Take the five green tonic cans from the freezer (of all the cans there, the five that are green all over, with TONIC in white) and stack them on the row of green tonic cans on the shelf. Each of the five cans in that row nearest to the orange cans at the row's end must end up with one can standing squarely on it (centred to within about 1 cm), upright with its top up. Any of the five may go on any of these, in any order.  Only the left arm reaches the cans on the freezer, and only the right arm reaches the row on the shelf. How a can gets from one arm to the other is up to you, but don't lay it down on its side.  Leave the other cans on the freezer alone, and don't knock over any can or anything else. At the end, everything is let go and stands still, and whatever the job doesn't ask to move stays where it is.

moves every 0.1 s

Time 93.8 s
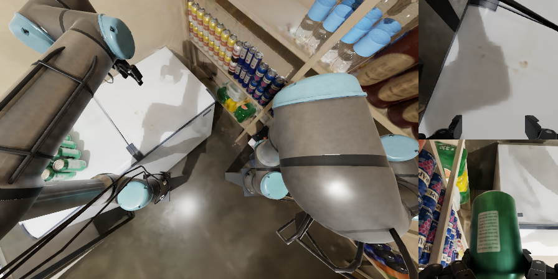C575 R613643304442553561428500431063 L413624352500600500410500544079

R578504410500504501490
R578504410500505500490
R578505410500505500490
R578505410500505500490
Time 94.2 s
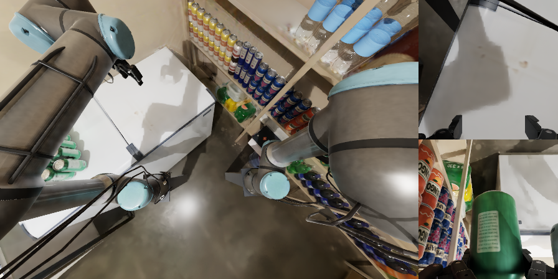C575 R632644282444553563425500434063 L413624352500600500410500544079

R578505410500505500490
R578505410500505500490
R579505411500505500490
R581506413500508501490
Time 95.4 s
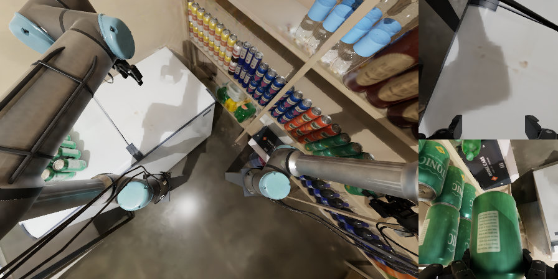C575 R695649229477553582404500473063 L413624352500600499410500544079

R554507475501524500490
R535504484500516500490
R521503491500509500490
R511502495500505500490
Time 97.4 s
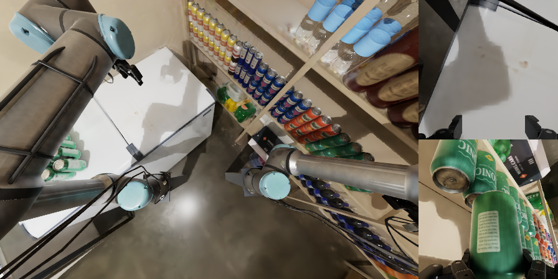C575 R718651236492553584400500490063 L413624352500600499410500544079

R523512528
R514514518
R507511511
R504508506
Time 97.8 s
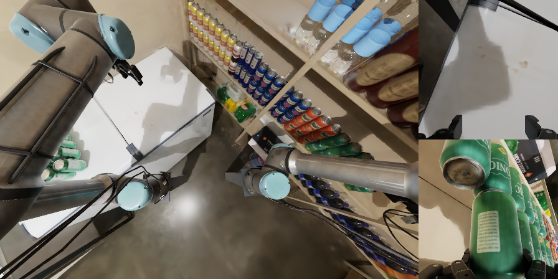C575 R723654241492553584400500490063 L413624352500600499410500544079

R501505504
R500503502
R500501502
hold
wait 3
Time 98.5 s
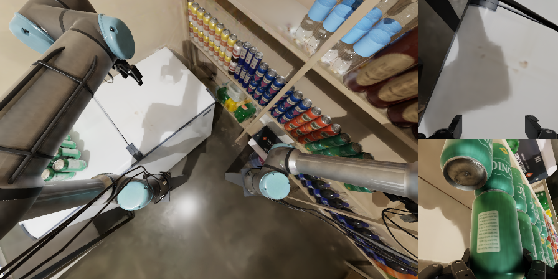C575 R723655242492553584400500490063 L413624352500600499410500544079

R499500500500500501519
R499500500500500501519
R499500500500500500519
R499500499500500500519
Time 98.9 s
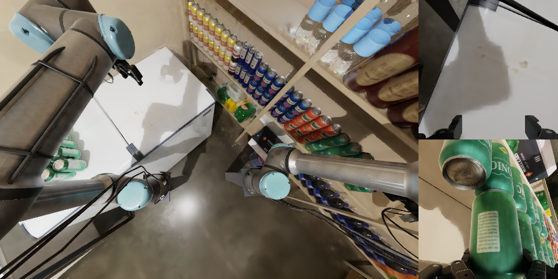C575 R723655242492553584400500490071 L413624352500600499410500544079

R500497494500500500518
R501494489
R503484474
R505476461
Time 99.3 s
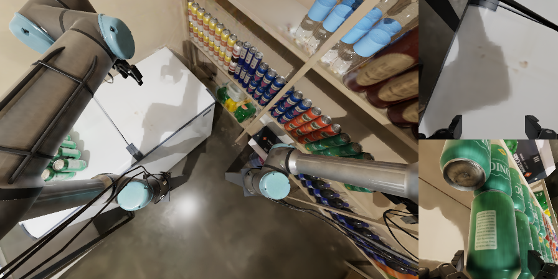C575 R723653239492553585400500490082 L413624352500600499410500544079

R498468443
R491462430
R478466429
R468471432
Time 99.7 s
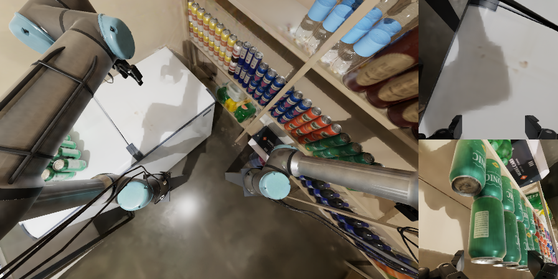C575 R721646225492553585400500490082 L413624352500600499410500544079

R467479447
R470484460
R479489474
R487493485
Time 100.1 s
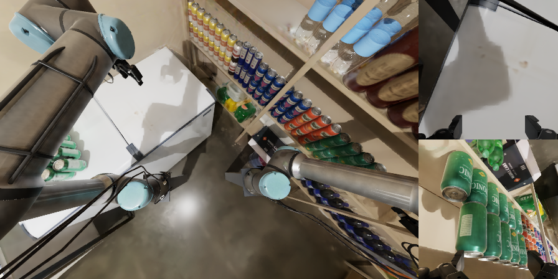C575 R714642214492553585400500490082 L413624352500600499410500544079

R493496492
R497497496
R499498498
hold
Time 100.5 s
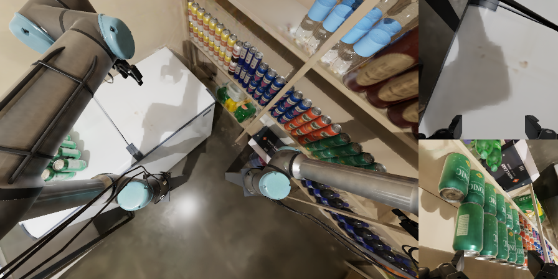C575 R713641212492553585400500490082 L413624352500600499410500544079

hold
hold
hold
hold
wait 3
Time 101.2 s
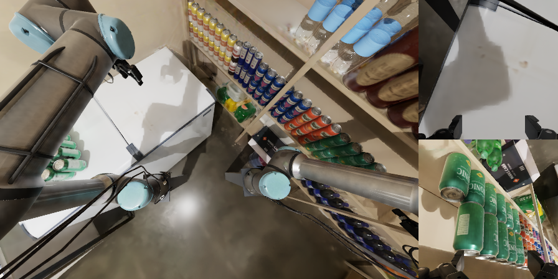C575 R713641213492553584400500490082 L413624352500600499410500544079

hold
hold
hold
hold
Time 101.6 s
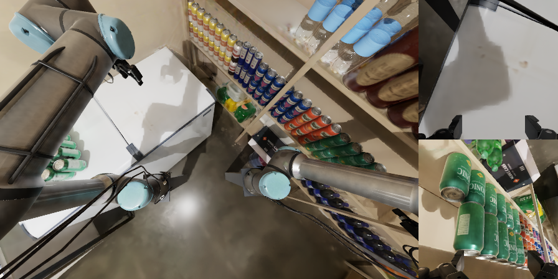C575 R713641213492553584400500490082 L413624352500600499410500544079

hold
hold
hold
hold
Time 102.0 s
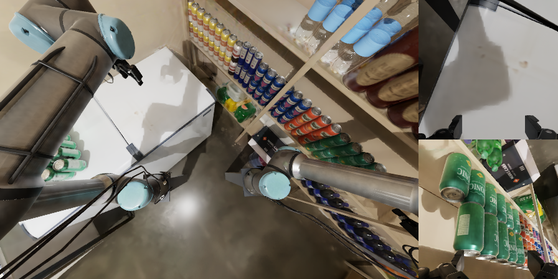C575 R713641213492553584400500490082 L413624352500600499410500544079

hold
hold
hold
hold
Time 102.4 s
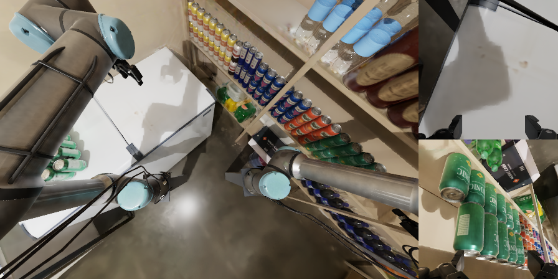C575 R713641212492553584400500490082 L413624352500600499410500544079

done
